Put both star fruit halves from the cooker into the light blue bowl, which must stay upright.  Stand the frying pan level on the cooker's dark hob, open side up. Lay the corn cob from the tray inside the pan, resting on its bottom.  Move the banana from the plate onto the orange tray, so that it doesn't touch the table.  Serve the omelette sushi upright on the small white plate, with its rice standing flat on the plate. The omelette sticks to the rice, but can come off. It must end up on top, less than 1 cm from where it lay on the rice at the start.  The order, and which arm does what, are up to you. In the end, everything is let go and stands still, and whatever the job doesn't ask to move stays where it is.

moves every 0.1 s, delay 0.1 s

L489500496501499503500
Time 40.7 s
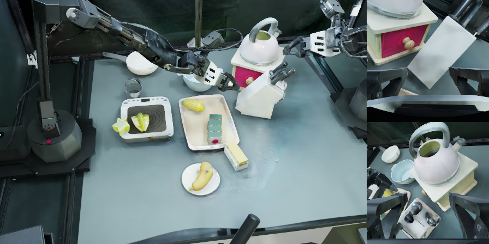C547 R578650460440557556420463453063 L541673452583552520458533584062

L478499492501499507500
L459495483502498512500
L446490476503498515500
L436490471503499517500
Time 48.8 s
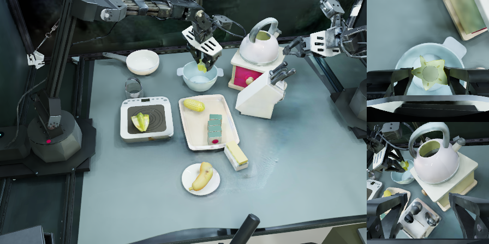C547 R579650460440557556420463453063 L520682485519597517439499579042

L502492501
L501493501
L501494500
L501496500
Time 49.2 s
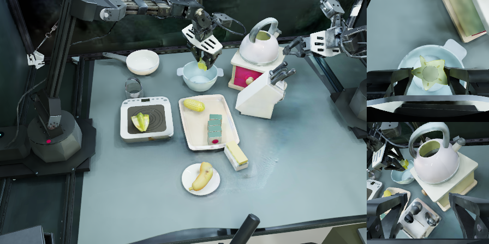C547 R579650460440557556420463453063 L521681486520596517438499579042

hold
hold
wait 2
L499509498
L498519496
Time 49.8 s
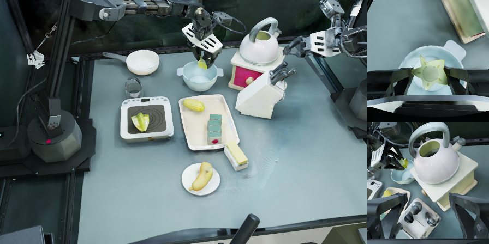C547 R579650460440557556420463453063 L521680486521596518438498579042

L497527496
L496533496
L497532496
L497532496498500502490
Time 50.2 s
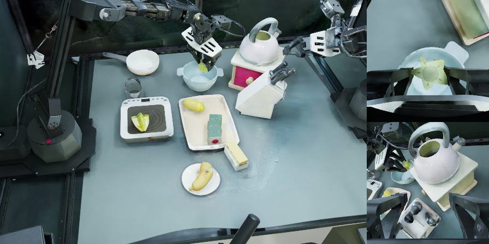C547 R579650460440557556420463453063 L521685486523595520438499579042

L498527497498500502490
L498523497498500503490
L497519496497501503490
L497516496497500503490
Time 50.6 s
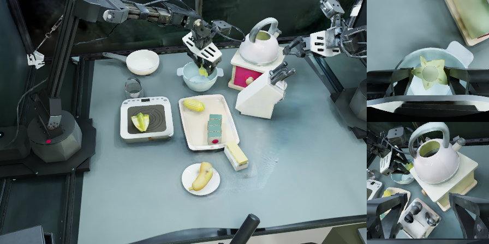C547 R579650460440557556420463453063 L522689486523595520438499578042

L497514496498500502490
L498513497
L498512497
L497510497
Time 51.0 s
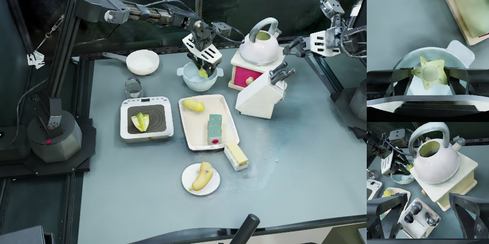C547 R579650460440557556420463453063 L522691486522596519438499578042

L497507498
L498505498
L498503499
hold
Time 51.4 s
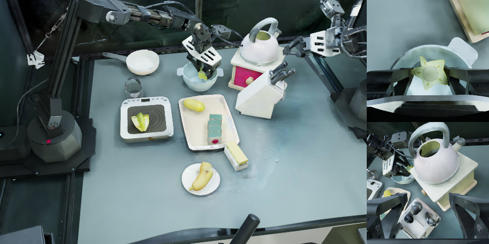C547 R579650460440557556420463453063 L521692486522596518438499578042

hold
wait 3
L500500500500500500514
L500501500500500500513
L500500500500500500511
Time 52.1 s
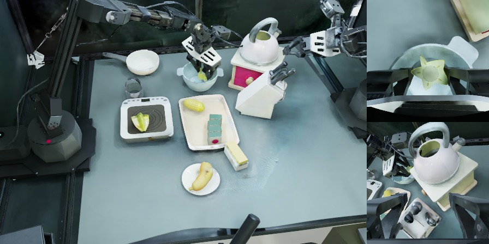C547 R579650460440557556420463453063 L521693486521596518438499578053

hold
hold
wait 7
L501488501
L502476502
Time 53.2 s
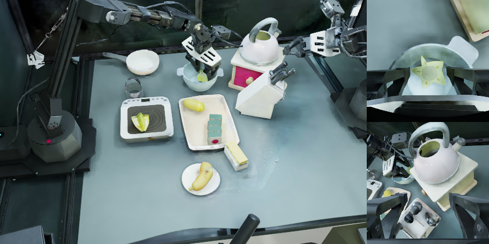C547 R579650460440557556420463453063 L520692485520597517438499578054

L493461491497487501508
L485448480495474501508
L473448464496470500505
L463458450496473500500
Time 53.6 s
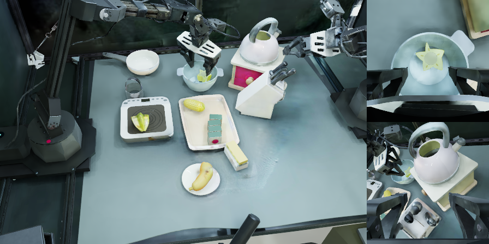C547 R579650460440557556420463453063 L515681480514598515419502559061

L456471441496477501500
L452477439495478502500
L451482439495477502500
L450485440495477502500
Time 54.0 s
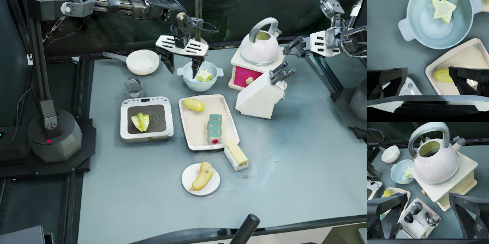C547 R579650460440557556420463453063 L499673458508599512405504531061

L449488439495478502500
L449490438495479502500
L452497442494477503500
L454503446493475503500
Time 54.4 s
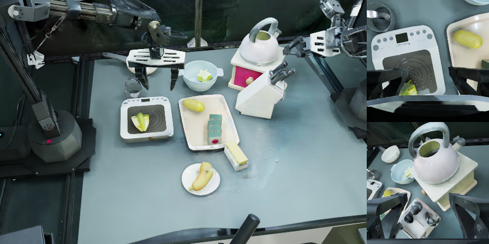C547 R579650460440557556420463453063 L480669435503600506400504496061

L466508461494479503500
L477511473495483503500
L488509486497491503500
L494505494499496502500
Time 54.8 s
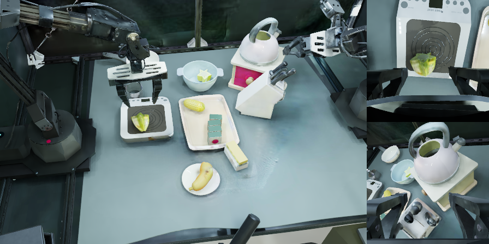C547 R579650460440557556420463453063 L473672426501600502403501477061

L498502498
L498502499
L499502499
L499502499
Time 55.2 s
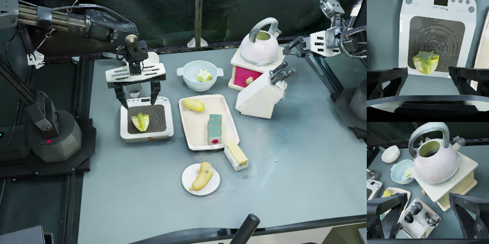C547 R579650460440557556420463453063 L473672426501600502403501477061

L499502499
L499502500
L499502500
hold
hold
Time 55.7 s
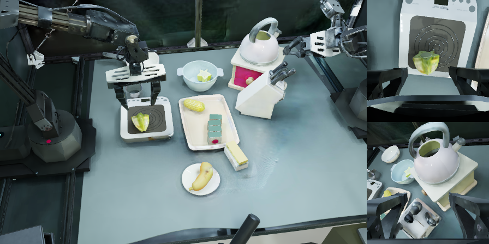C547 R579650460440557556420463453063 L472672426500600502403501477061

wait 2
L499511500
L497522499
L499529499
L500530499
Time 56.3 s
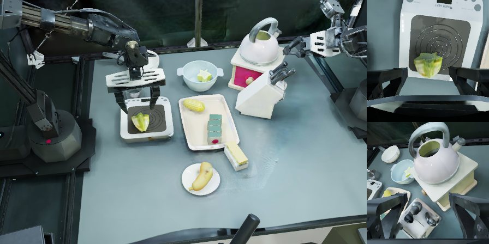C547 R579650460440557556420463453063 L471678426499600501403500477061

L501525500
L501520500
L501512500
L502507500
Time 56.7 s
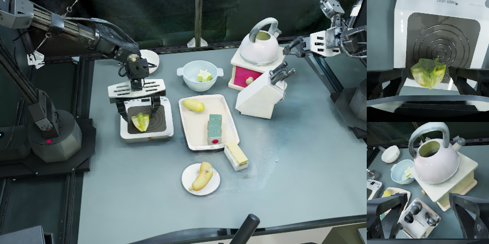C547 R579650460440557556420463453063 L472686426500600501403500477061

L502503500
hold
hold
hold
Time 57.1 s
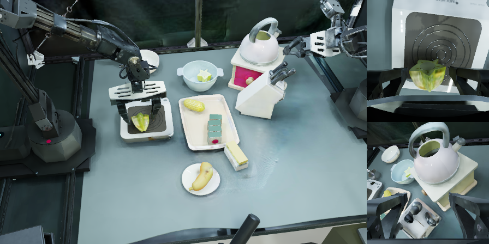C547 R579650460440557556420463453063 L472687426500600502403500477061

L501500500500500500460
L500500500499500500460
L500500500499500500460
L500500500500500500460
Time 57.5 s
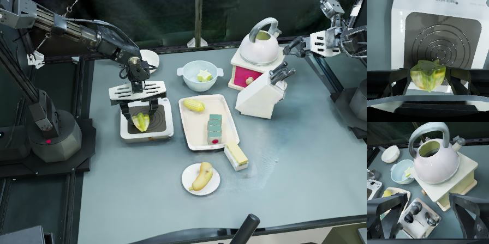C547 R579650460440557556420463453063 L472687426500600502403500477045

L501500500500500500460
L500500500500500500460
L501494501501504500490
L504488503504508499490
